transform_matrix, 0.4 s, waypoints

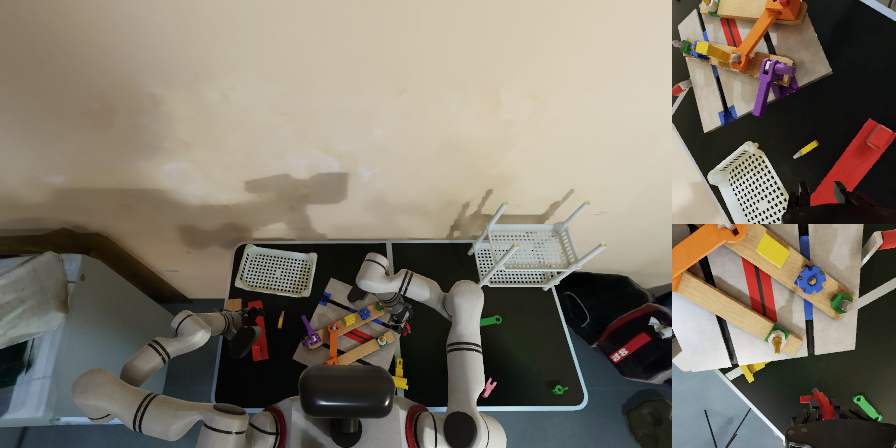R 289 -188 200, -16 -36 -92, 87 -49 4, 15. L 322 268 151, 32 -30 -90, -64 63 -44, 33. Camera -12 21 1329, 50 0 -87, 0 -100 0
right matrix: 0.469 0.869 -0.160 0.289 0.790 -0.493 -0.363 -0.188 -0.394 0.044 -0.918 0.200; gripper: 0.015
left matrix: -0.697 -0.641 0.322 0.322 -0.717 0.629 -0.299 0.268 -0.011 -0.440 -0.898 0.151; gripper: 0.033

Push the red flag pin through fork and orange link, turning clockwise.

right matrix: 0.330 0.942 -0.060 0.222 0.923 -0.335 -0.191 -0.039 -0.200 0.008 -0.980 0.223; gripper: 0.000
left matrix: -0.696 -0.641 0.322 0.322 -0.718 0.629 -0.299 0.268 -0.011 -0.439 -0.898 0.151; gripper: 0.034
